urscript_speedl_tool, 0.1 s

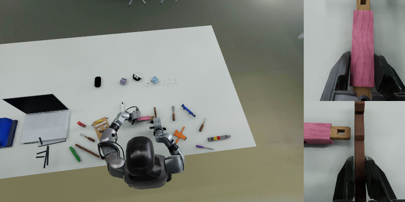R 33 1059 255, -8 71 70, 99 -1 13, 12. L -82 1073 290, 70 71 8, 12 -1 -99, 28. Camera 1083, 0 93 38, 100 0 0

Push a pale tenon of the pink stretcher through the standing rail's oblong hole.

speedl(in_tool([-0.022, -0.001, 0.020, 0.00, 0.00, 0.00]), a=5) # right
rq_move(255) # right
speedl(in_tool([0.000, 0.000, 0.000, 0.00, 0.00, 0.00]), a=5) # left
rq_move(255) # left
